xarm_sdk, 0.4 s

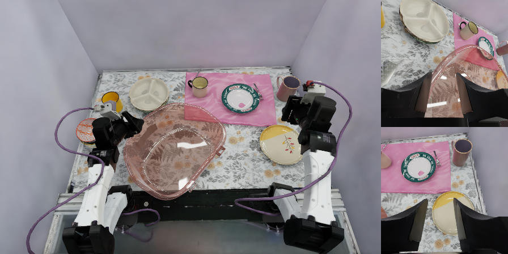R 291 -353 268, 91 -7 -41, -9 -100 -3, 48. L 292 260 193, 91 -24 -35, -3 -87 50, 49. Camera -183 16 952, 51 2 -86, 0 -100 -3
right.set_servo_cartesian([291.2, -353.1, 267.9, -176.0, -65.7, -8.8])
right.set_gripper_position(449)
left.set_servo_cartesian([291.7, 259.9, 193.0, 124.7, -52.6, 46.7])
left.set_gripper_position(456)

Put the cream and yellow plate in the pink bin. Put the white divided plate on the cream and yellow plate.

right.set_servo_cartesian([250.2, -333.4, 216.5, -202.5, -55.9, 24.8])
right.set_gripper_position(202)
left.set_servo_cartesian([349.8, 294.4, 174.0, 128.3, -44.1, 55.1])
left.set_gripper_position(223)
